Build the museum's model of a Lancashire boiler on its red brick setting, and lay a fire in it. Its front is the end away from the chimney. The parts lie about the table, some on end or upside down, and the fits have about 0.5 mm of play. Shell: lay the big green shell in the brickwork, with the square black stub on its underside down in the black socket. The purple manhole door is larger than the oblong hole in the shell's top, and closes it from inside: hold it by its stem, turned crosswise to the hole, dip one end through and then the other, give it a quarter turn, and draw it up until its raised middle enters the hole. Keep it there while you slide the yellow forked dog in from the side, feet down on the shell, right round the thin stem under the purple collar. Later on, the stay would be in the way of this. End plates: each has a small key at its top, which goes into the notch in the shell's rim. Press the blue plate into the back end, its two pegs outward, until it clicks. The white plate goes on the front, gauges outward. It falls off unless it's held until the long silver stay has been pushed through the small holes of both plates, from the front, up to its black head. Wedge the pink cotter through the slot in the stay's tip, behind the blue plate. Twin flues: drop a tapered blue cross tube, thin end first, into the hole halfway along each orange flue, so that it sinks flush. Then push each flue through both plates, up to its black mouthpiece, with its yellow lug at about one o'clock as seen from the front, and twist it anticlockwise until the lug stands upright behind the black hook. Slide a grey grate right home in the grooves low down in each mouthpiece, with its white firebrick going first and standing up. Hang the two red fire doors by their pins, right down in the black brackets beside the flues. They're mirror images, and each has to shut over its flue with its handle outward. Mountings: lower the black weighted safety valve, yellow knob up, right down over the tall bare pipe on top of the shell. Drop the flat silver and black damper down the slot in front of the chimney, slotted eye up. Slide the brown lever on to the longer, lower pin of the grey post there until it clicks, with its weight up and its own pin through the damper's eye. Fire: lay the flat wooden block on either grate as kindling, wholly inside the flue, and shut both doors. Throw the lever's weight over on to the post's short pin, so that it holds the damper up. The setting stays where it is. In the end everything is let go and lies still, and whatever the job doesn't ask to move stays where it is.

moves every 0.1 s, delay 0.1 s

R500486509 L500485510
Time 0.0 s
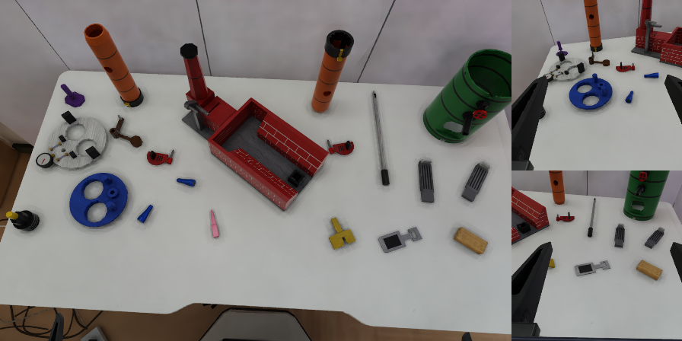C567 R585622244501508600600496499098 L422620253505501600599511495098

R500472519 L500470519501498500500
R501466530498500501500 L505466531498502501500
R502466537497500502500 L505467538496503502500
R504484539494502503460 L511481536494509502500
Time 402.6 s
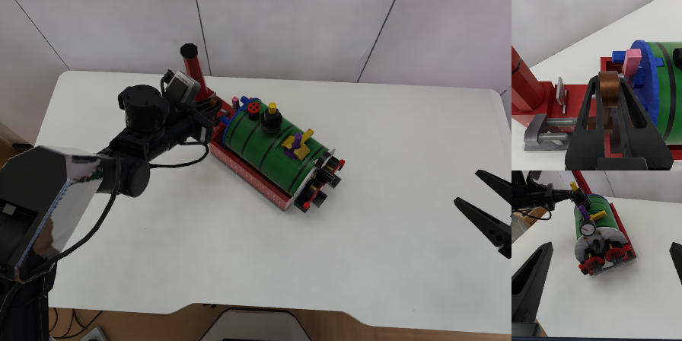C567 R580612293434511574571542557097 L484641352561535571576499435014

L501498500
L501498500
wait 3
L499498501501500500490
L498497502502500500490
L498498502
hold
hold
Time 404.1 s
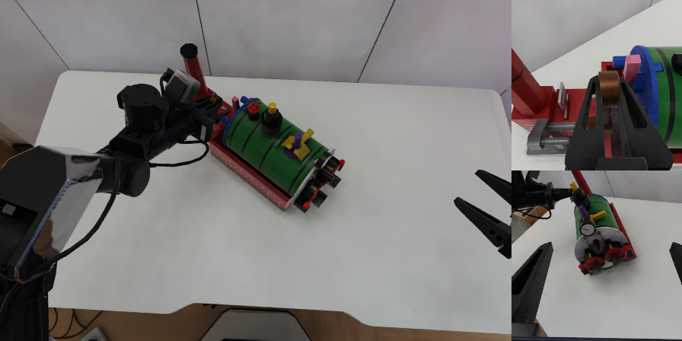C567 R580612293434511574571542557097 L484639352561533572576500435014

L494502504
L493502505
L491502506
L490501507
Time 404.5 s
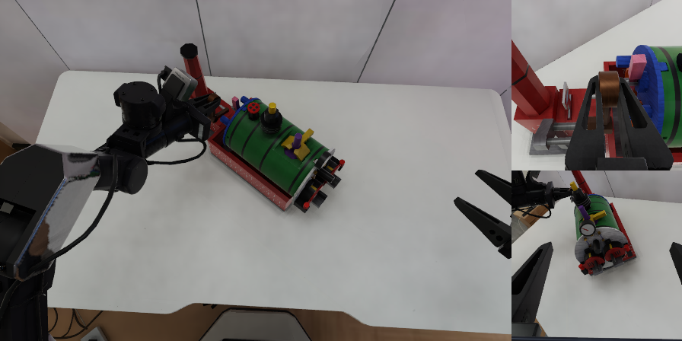C567 R580612293434511574571542557097 L483639353562534571575500434014

L491500507
L492501507
L492501506
L493500506
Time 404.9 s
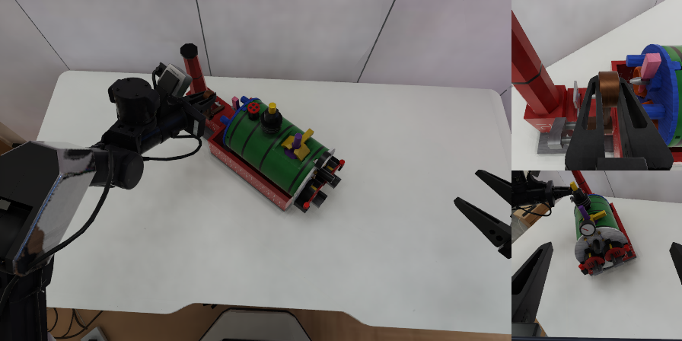C567 R580612293434511574571542557097 L480639355562534571576500434014

L493501506
L493501506
L493500506
L492500506
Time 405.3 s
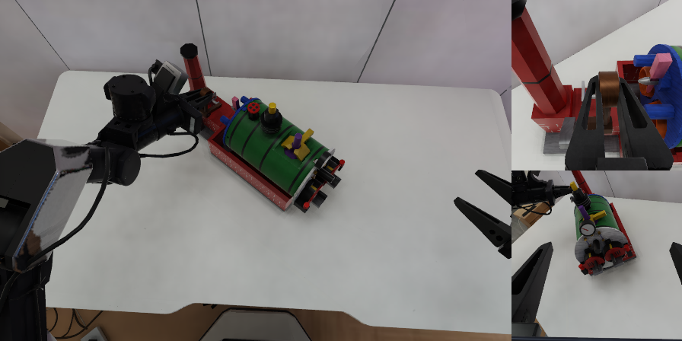C567 R580612293434511574571542557097 L479639356562534571575500434014

L493500505
L493501506
L493501506
L493501506
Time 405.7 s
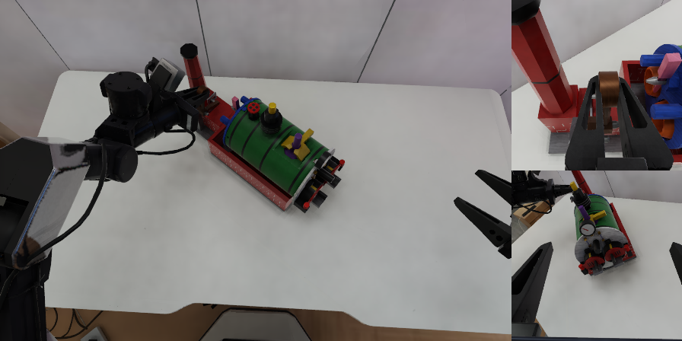C567 R580612293434511574571542557097 L477640358562534571575500434014

L495500504
L496500503
L496500503
L496500503
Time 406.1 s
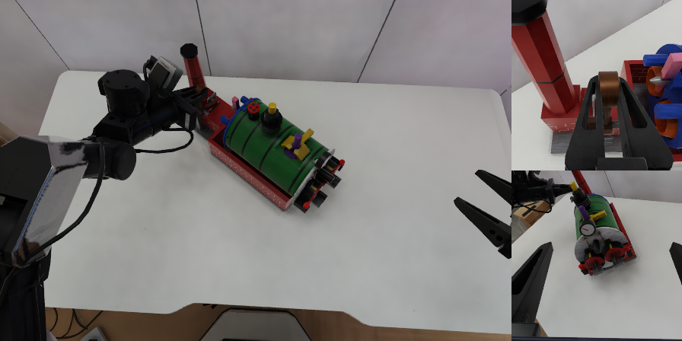C567 R580612293434511574571542557097 L477640358562534571575499434014

L496500503
L496499503
L496499503
L500500500500500500490
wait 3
L496499495500499500509
L493499490500499501500
L490501487
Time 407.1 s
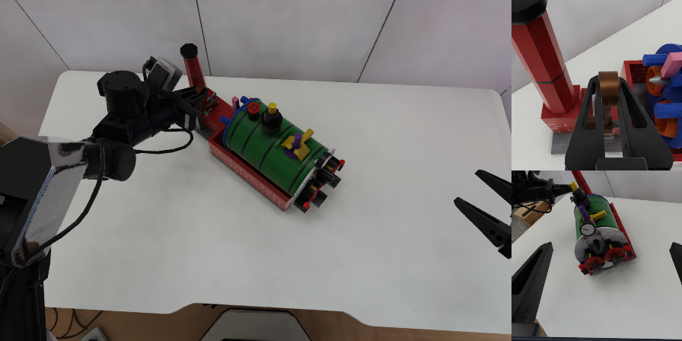C567 R580612293434511574571542557097 L476639358562533571575500434014

L490502487
L491504489
L494504492
L495506493
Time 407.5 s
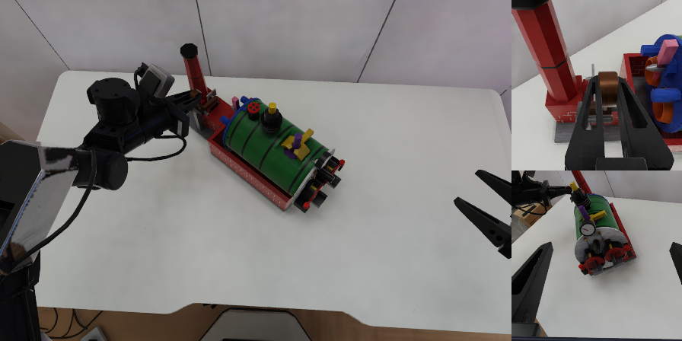C567 R580612293434511574571542557097 L473639355562533571575501434014

L494507493
L493507492
L493508491
L494508493
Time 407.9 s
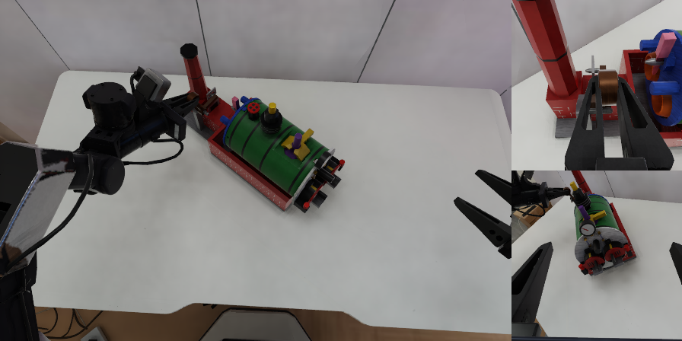C567 R580612293434511574571542557097 L472639353562532572575501434014

L496507495
L497506497
L498505497
L498505497
L498506497
L498505497
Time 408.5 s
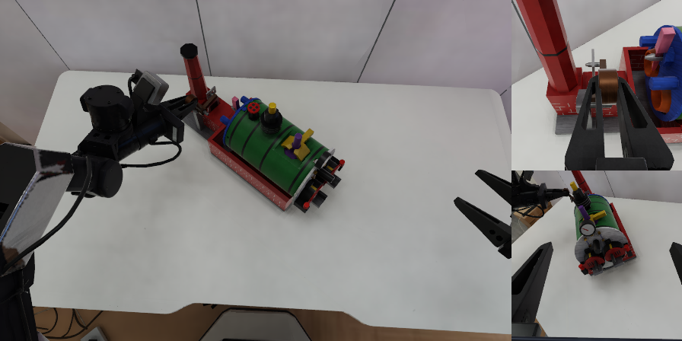C567 R580612293434511574571542557097 L471639352562532572575501434014

L498504498
L499504499
L500502499
hold
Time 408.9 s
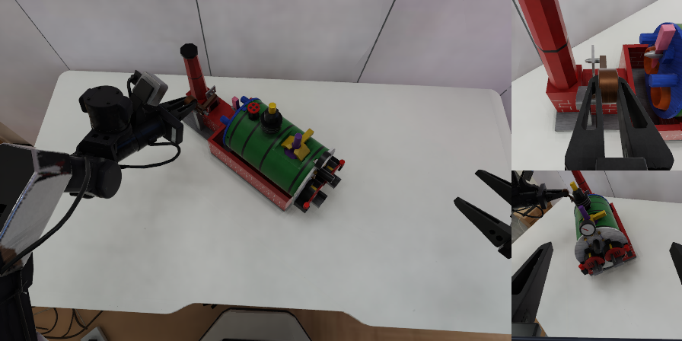C567 R580612293434511574571542557097 L471640352562533571575501434014

hold
L500501500500500500514
L500501500500500500509
L502500500
L504499499
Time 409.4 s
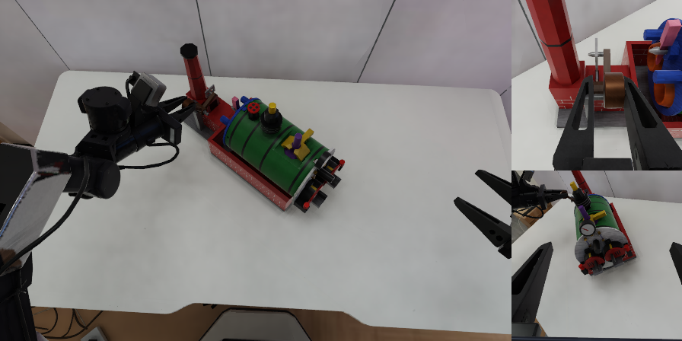C567 R580612293434511574571542557097 L469641352561534572576501435024

L504498499
L503499500
L495495491
L487490482
L481480476
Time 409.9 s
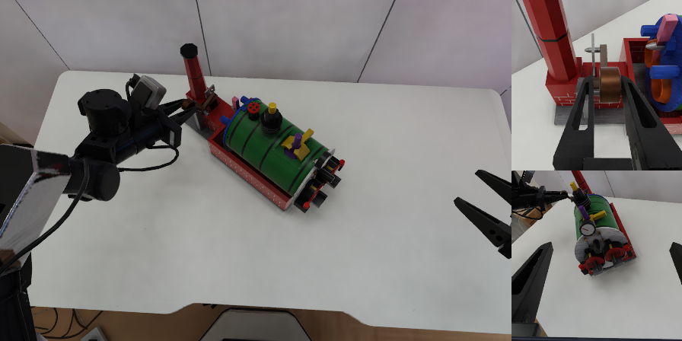C567 R580612293434511574571542557097 L469641350561534571576500435024

L477470477
L478465476
L478464476
L486475486
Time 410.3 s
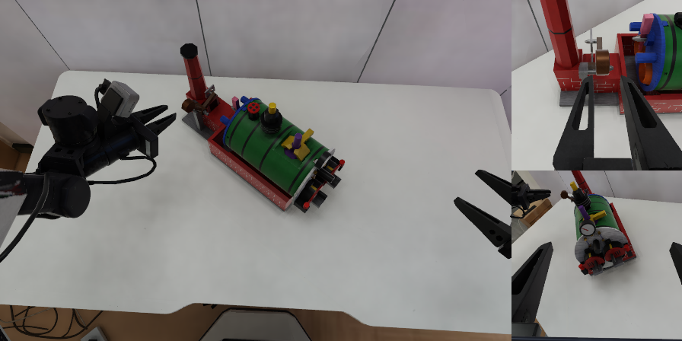C567 R580612293434511574571542557097 L461632340562534571575500434024

L494488496
L499499499
hold
hold
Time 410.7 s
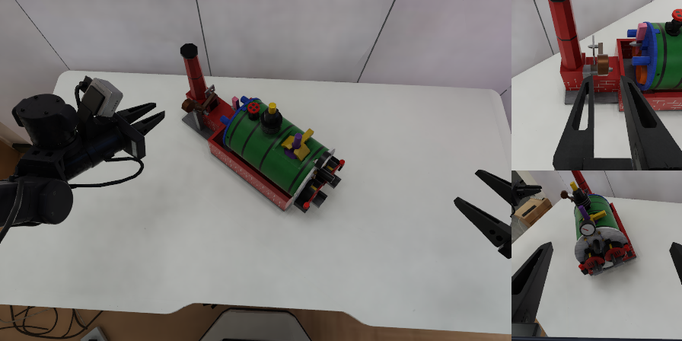C567 R580612293434511574571542557097 L459626338561533572576501435024

hold
hold
hold
hold
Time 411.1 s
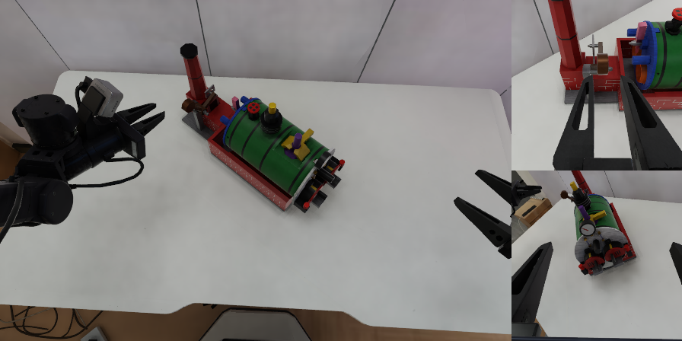C567 R580612293434511574571542557097 L459627338561533572576501435024

hold
hold
hold
hold
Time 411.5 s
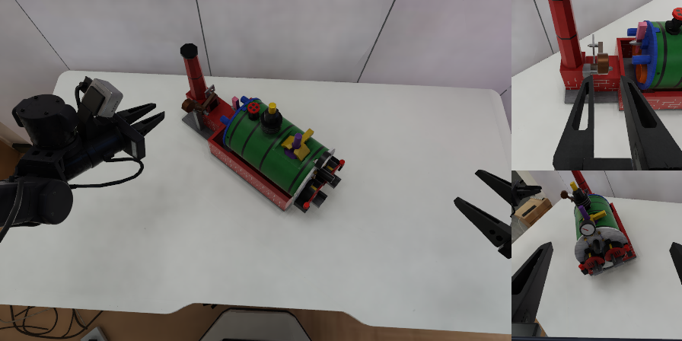C567 R580612293434511574571542557097 L459627338561533572576501435024

hold
hold
hold
hold
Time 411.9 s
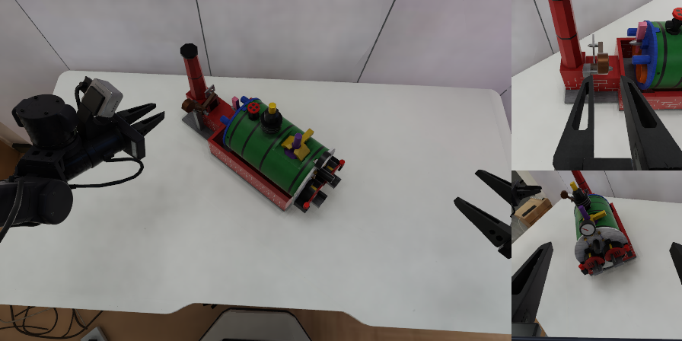C567 R580612293434511574571542557097 L459627338561533572576501435024

done
